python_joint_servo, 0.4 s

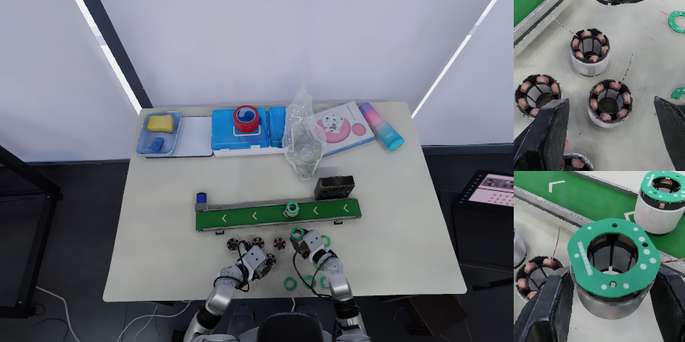R joints -11 -14 8 -11 5 36 27, 330 -68 77, 72 53 -44, 60 -80 0, 44. L joints -11 27 -16 -41 -8 70 -35, 249 45 91, 46 -61 -64, -77 -63 5, 53. Camera 51 51 1084, 46 1 -89, 0 -100 -2
right.servo_j([-0.191, -0.252, 0.132, -0.195, 0.079, 0.634, 0.464])
right.gripper.move(0.044)
left.servo_j([-0.198, 0.474, -0.283, -0.711, -0.146, 1.227, -0.608])
left.gripper.move(0.053)

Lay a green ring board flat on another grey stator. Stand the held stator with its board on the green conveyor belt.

right.servo_j([-0.508, -0.336, -0.003, 0.352, 0.112, 0.438, 0.571])
right.gripper.move(0.033)
left.servo_j([0.527, 0.361, -0.050, -0.606, -0.088, 0.329, -0.478])
left.gripper.move(0.054)
